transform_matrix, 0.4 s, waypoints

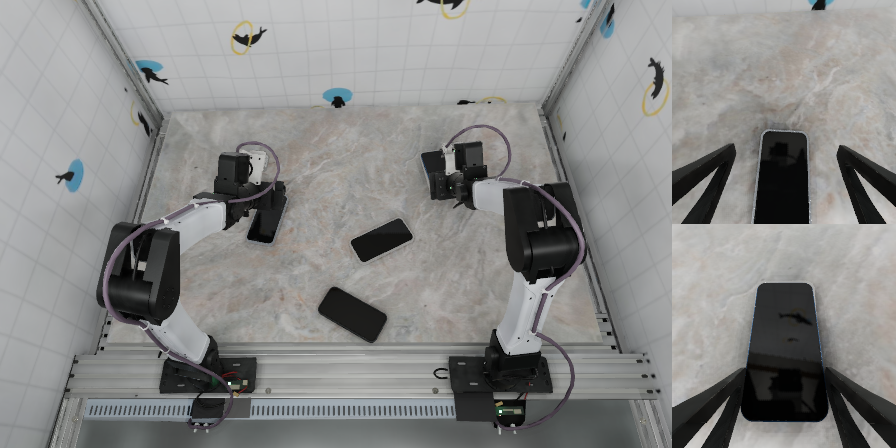R 474 -247 33, 64 10 -76, 15 -99 -1, 71. L 428 208 87, 67 -19 -72, -20 -98 7, 92. Camera -163 -14 951, 49 5 -87, 1 -100 -5
right matrix: 0.755 0.154 0.638 0.474 0.114 -0.988 0.103 -0.247 0.646 -0.005 -0.763 0.033; gripper: 0.071
left matrix: 0.716 -0.205 0.667 0.428 -0.099 -0.976 -0.194 0.208 0.691 0.073 -0.720 0.087; gripper: 0.092

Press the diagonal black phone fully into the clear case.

right matrix: 0.769 0.154 0.621 0.468 0.122 -0.988 0.093 -0.248 0.628 0.004 -0.778 0.027; gripper: 0.082
left matrix: 0.717 -0.205 0.666 0.428 -0.099 -0.976 -0.194 0.208 0.690 0.073 -0.720 0.087; gripper: 0.093
